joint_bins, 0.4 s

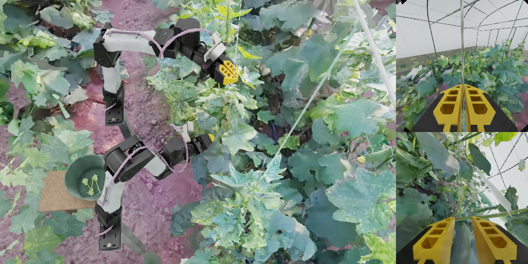R joints 37 116 39 67 6 -66, 398 15 824, 85 50 -18, 34 -26 90, 30. L joints -21 101 114 -14 23 0, 462 9 1225, 71 -70 -2, -70 -71 1, 3. Camera 324 -575 2046, 2 45 -89, 100 -8 -2

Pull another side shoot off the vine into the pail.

125 152 164 115 126 128 82 128 128 128 128 128 128 0
